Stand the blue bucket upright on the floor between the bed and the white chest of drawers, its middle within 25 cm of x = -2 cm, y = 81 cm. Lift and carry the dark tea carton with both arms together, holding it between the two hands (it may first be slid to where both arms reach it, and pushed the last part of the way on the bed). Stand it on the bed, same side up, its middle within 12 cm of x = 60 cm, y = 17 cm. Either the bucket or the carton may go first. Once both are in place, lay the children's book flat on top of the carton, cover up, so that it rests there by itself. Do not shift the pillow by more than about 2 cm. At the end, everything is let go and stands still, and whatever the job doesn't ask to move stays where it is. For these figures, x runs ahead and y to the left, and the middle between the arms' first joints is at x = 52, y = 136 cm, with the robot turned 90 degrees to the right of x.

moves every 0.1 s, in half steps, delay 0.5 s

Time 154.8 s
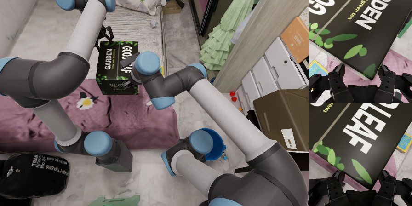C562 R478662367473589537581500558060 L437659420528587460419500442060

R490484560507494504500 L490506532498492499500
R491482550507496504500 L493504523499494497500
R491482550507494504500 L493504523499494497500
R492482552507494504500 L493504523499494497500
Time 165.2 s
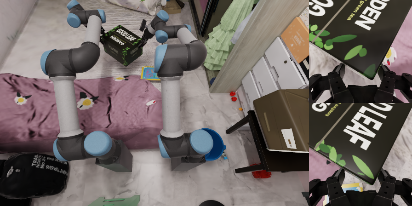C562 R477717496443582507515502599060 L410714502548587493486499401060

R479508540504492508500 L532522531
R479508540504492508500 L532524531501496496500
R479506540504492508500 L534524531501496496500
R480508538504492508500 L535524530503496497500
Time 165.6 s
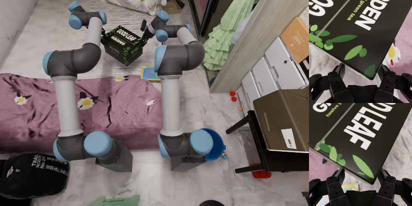C562 R477720500442581506512502599060 L410718505548587494489499401060

R480508538504492508500 L537524530503496497500
R481508536504492508500 L537524530
R481510536504492508500 L537526530501496496500
R479510535504492508500 L537526530
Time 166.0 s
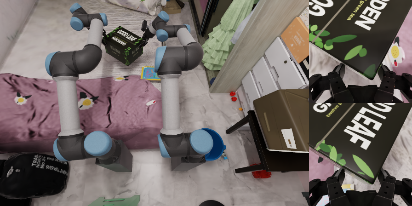C562 R477724505440580504510502599060 L410722507548588495492499400060

R479510535504492508500 L539526531501496496500
R479510535504492508500 L539526531
R479510535504492508500 L539524531503498497500
R479510533504492508500 L539526529
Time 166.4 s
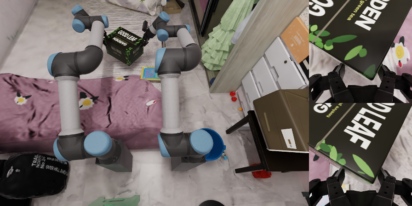C562 R477728509439579503507502600060 L410726510548588497495499400060

R478512531504492508500 L540526527503498497500
R479514529504494508500 L540528527
R479514529504494508500 L540530527503498497500
R477516526504494508500 L540530527
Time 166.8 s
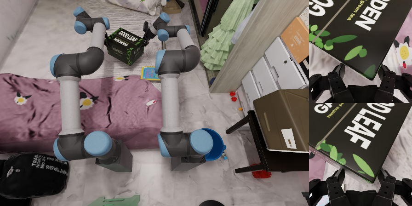C562 R478732513438579501505502600060 L411730513548588498497499400060

R477516526504494508500 L540532527501498498500
R477514526503494509500 L540530525
R477514526503494509500 L540530525
R475504520504494508500 L540520521503500497500
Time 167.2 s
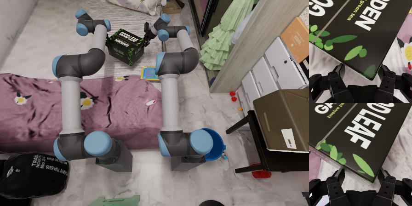C562 R479737517437578500503502600060 L412735515548588499499499400060

R475504513504496508500 L538520518
R472504508505496506500 L538520514
R472504504503496505500 L537522509
R470504501503498505500 L536524507
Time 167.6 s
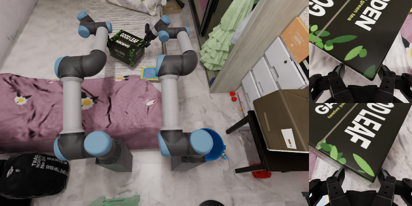C562 R479742521436577499501502600060 L412740517547588500501499400060

R471504499 L536524507
R469502499 L536522505
R469500499 L536520505
R470498497 L536518505
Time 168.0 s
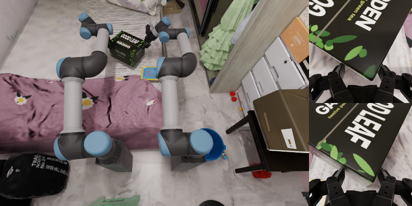C562 R480746522435576499500502600060 L413743519547588501502500400060

R470498497 L536516505
R470496497 L536514505
R470494497 L536512505
R470494497 L536510505
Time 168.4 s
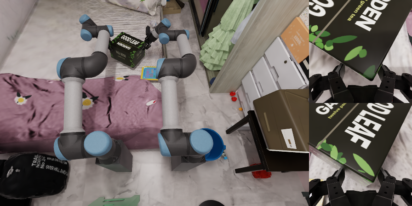C562 R480749523435576499500502600060 L413746519547588501502500400060

R470492497 L536508505
R470492497 L536508505
R470490497 L536506505
R469488499 L536506505
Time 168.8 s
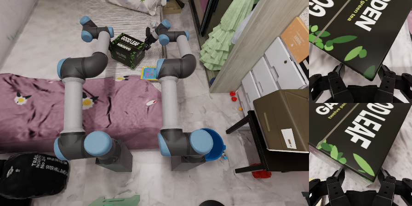C562 R480751523435576499500502600060 L413749519547588501503500400060

R469488499 L536506505
R469488499 L536504505
R469486499 L536504505
R469484499 L536504505
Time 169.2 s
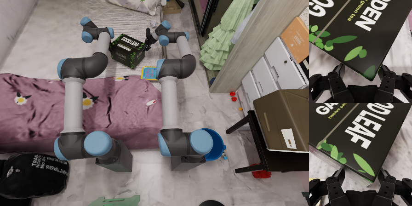C562 R480753523435576499500502600060 L413750519547588501503500400060

R469484499 L536504505
R469486499 L536504505
R470488497 L534506504
R470490497 L534506504
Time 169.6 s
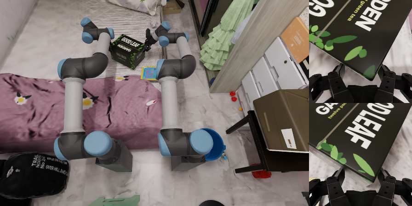C562 R480754522435576499500502600060 L413752519547588501503500400060

R470490497 L534506504
R470490497 L535504502
R470490497 L535504502
R470488495 L535502502
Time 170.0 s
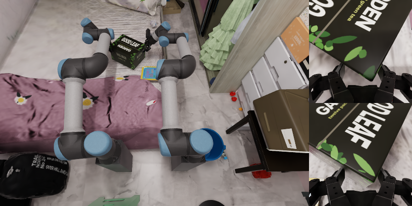C562 R479755523435576499500501600060 L413752519547588501503500400060

R470488495 L535502502
R470488495 L535500502
R470488495 L535500502
R470486495 L534500504
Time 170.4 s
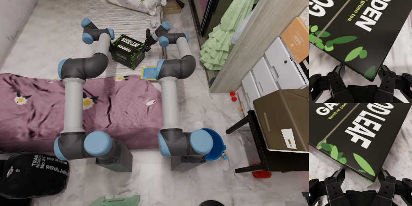C562 R479755523435576499500501600060 L413753519547588502503500400060

R470486495 L534498504
R472486496 L534498504
R472486496 L534498504
R470486495 L534498504
R472486496 L534498504
R484478497 L524488503499504496525
R497470497 L514478502499504496525
R518458497 L507456498499504496525
R539446497 L499438496501504496525
R564428482501500498500 L497408489501500496513
R588416466499504496500 L491382482
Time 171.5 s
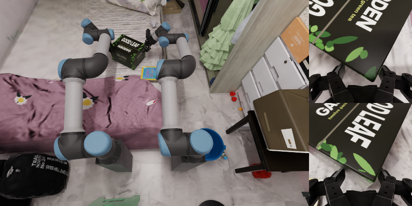C562 R479755523435576499500501600060 L413753519547588501503500400060

R618406438496508492500 L504384461504474495500
R642398414495512488500 L518396441505454491500
R657418383494516486500 L536426425506434487500
R667440359493518483500 L549450415507422483500
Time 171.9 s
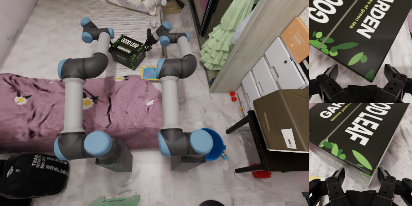C562 R482753522434575499500501600060 L413750518548588500501499400085

R663478339491520482500 L557470409508414481500
R659510325489520482500 L562480406508412481500
R653534317489520482500 L563486404510410482500
R648550313489520482500 L565488405510410482500
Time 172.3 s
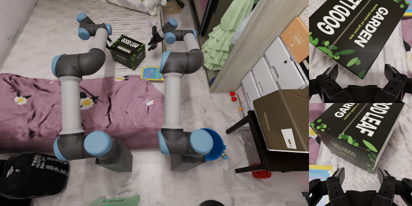C562 R495744516436577499503503600060 L413738515549587505510500400085

R646558313489520480500 L564506407510410482500
R644562312489520480500 L566522409510410482500
R642564311489520480500 L558564434507428483500
R642566311489520480500 L549602457506446487500
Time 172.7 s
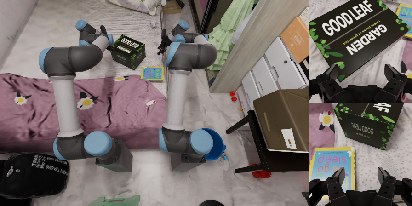C562 R515741498442581501511507599060 L419734505549583525543502410085

R642566311489522480500 L539632483505466491500
R644566312489522480500 L530654499502480494500
R643566314489522480500 L523654507501490498500
R643566314489520480500 L519646512
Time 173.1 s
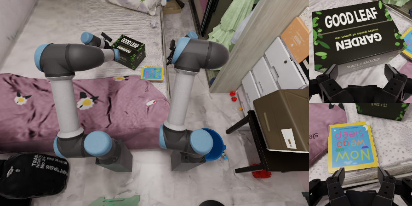C562 R533748476449586501520511597060 L427735494541579545573501432085

R643568314489520480500 L515622513
R643568314489520480500 L513602512
R643568314489520480500 L510570509
R643568314489520480500 L506546506
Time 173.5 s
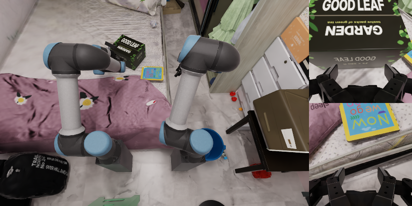C562 R551757453456590501530514595060 L432748491536576554584499446085

R643572316489520482500 L505528504
R642578318489520482500 L503516503
R641586320489520482500 L503508503
R639596321489520482500
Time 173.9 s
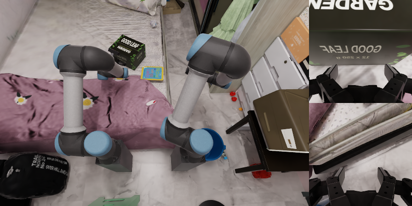C562 R569766430464593500539515591060 L433763492535576554585498447085

R638606325489520482500
R635614328489520482500
R633624334491520482500 L498496499
R629632339491518482500 L498496499
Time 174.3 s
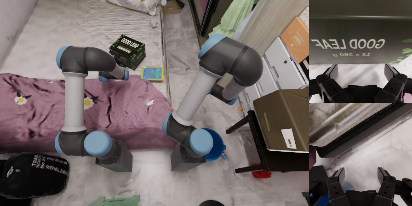C562 R586775408471596498548516586060 L434768493535576554585498447085

R625640346490518484500 L498496499
R621644351490516484500 L498496499
R608634368491514487500 L498496499
R597622383491514487500 L498496499
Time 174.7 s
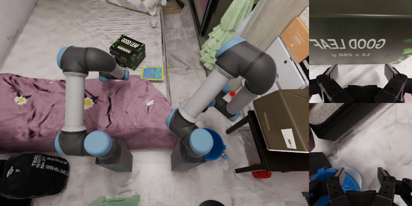C562 R603788387478597496556516581060 L434768493535576554585498447085

R579602407493510489500
R565584424494508492500
R545558449497506495500
R530536470
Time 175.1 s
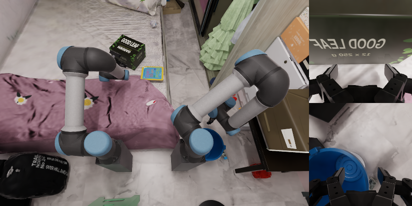C562 R619804368484599494563515576060 L434769493535576554585498447085

R517520484
R511510493
R507504498
R506502500
